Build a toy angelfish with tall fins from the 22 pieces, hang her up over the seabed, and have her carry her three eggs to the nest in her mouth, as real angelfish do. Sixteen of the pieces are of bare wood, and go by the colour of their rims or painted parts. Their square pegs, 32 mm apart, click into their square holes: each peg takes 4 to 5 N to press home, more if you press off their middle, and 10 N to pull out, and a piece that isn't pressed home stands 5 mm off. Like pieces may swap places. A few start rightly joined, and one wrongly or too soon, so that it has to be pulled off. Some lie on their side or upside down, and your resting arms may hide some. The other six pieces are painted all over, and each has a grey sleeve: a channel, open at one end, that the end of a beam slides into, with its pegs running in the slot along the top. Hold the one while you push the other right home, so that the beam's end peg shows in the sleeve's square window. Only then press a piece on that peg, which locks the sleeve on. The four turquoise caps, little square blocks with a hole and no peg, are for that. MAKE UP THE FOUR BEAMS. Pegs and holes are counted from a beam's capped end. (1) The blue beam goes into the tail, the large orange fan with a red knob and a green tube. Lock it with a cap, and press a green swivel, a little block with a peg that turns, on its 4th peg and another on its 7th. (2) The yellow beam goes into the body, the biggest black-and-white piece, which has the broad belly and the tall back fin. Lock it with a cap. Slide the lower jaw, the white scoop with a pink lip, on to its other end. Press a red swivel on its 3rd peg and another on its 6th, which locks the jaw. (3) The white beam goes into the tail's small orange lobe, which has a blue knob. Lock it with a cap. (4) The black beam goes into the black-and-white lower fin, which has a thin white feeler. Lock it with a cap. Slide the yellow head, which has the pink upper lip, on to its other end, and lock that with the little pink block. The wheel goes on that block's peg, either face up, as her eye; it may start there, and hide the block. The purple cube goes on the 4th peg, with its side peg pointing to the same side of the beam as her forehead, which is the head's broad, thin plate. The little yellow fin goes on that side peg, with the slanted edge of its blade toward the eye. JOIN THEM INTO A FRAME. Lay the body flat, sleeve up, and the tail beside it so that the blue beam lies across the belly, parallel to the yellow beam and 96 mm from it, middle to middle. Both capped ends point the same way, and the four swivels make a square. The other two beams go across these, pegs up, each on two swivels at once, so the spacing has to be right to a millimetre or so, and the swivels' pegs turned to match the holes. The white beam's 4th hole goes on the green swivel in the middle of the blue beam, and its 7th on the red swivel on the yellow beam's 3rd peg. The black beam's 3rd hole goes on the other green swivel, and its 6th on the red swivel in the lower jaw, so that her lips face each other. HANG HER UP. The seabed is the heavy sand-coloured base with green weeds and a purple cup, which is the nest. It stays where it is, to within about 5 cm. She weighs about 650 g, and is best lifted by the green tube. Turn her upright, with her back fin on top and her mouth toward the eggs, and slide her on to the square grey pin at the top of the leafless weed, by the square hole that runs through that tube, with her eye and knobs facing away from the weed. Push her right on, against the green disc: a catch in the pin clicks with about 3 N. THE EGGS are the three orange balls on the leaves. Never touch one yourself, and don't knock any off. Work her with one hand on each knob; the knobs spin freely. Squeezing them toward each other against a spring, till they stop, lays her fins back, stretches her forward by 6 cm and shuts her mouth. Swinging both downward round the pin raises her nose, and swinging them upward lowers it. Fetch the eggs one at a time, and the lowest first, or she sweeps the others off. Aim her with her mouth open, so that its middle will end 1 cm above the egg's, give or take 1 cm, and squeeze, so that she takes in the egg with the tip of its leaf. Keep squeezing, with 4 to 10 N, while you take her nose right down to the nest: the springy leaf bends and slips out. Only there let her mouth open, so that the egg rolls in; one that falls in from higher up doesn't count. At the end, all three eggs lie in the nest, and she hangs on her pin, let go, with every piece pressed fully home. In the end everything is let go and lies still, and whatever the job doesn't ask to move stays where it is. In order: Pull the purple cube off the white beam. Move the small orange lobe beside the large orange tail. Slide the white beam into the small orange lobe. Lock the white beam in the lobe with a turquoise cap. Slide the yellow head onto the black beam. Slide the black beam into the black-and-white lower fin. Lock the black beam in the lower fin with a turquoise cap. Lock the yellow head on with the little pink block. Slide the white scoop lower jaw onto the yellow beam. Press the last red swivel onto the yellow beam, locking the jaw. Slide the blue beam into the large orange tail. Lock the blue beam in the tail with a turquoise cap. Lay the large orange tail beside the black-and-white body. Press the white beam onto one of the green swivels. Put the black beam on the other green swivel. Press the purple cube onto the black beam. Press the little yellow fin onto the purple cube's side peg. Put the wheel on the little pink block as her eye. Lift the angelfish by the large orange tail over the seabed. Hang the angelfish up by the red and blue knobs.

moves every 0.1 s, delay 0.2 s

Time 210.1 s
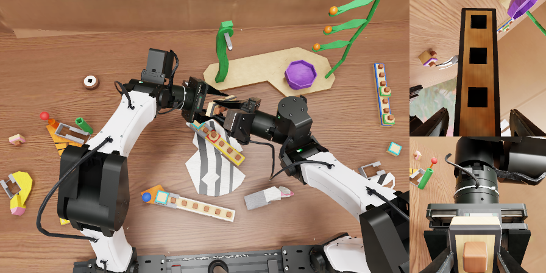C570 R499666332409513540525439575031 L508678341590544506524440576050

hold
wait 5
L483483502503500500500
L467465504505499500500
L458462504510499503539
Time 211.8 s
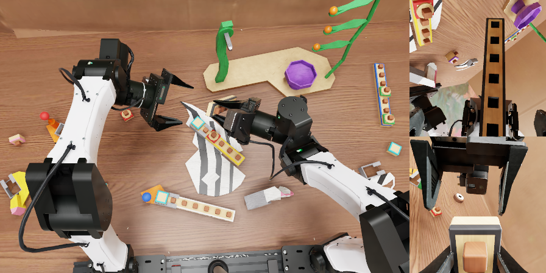C570 R499666332409513540525439575031 L480669335581558508533444576088

L454496489511500515500
L463495492511500513500
L464496491510501514500
L461497487508501514500
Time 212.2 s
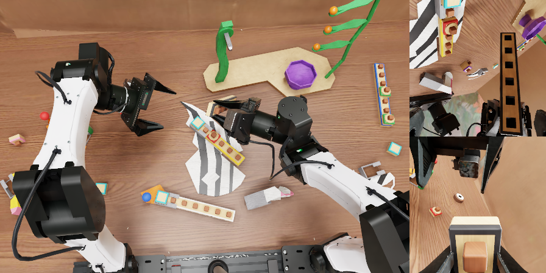C570 R499666332409513540525439575031 L469670332575565510538444574088

L454499486508500516500
L463497490508501513500
L463497488508501514500
L460498487507501515500
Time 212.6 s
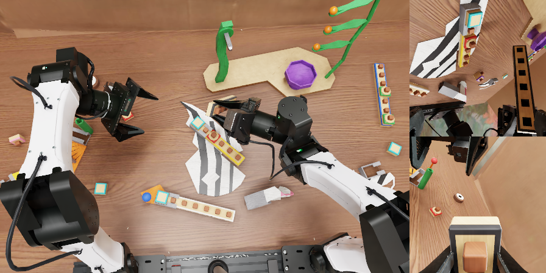C570 R499666332409513540525439575031 L459671329569572512543447573088

L453499485507501516500
L464498487506501514500
L463497488506502514500
L460495486506501515500
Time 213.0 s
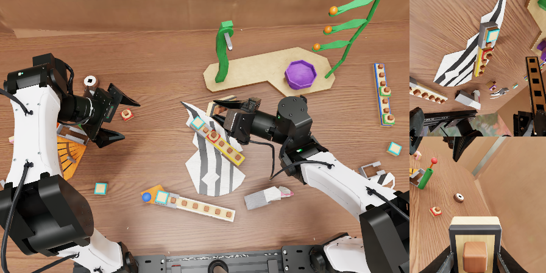C570 R499666332409513540525439575031 L446673326561578514548450572088

L452494485507501517500
L463493488507501515500
L463493487506502515500
L460493486506501515500
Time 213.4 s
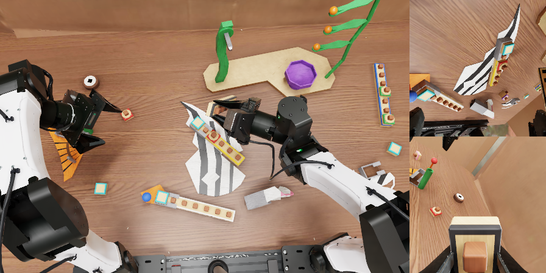C570 R499666332409513540525439575031 L436673323553583517552452571088

L452493484506500516500
L463493486505501514500
L464492486505502515500
L461492485505502516500
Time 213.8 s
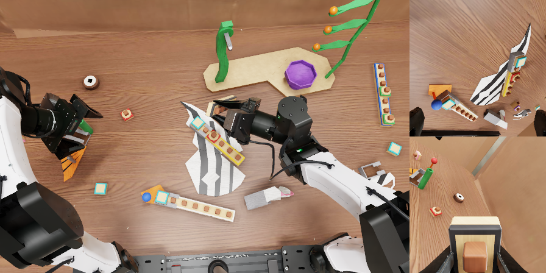C570 R499666332409513540525439575031 L424673319545587520556455570088

L453492483505501517500
L463492485504501515500
L464492486504501515500
L461492486504501516500
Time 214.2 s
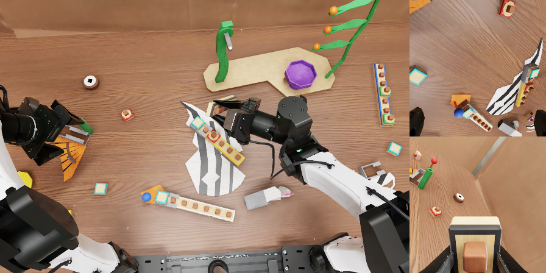C570 R499666332409513540525439575031 L412673316536591522560459569088

L453492484504500517500
L462492487503500515500
L462493487503501515500
L459495487503501516500
